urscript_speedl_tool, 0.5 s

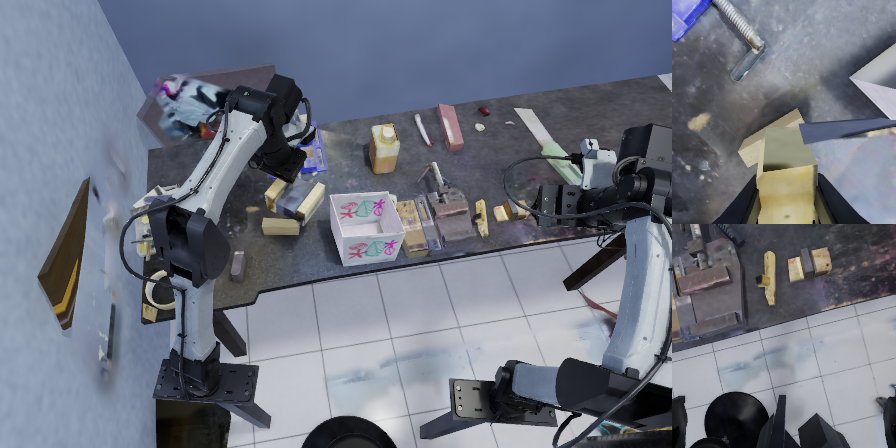R 403 616 392, 1 88 48, 100 3 -7, 98. L -108 724 553, 10 98 17, 86 0 -51, 25. Camera 927, 0 86 51, 100 0 0

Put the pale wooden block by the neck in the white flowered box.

speedl(in_tool([0.000, 0.000, 0.000, 0.00, 0.00, 0.00]), a=5) # right
rq_move(0) # right
speedl(in_tool([0.010, 0.133, -0.005, 0.10, 0.07, -0.43]), a=5) # left
rq_move(255) # left
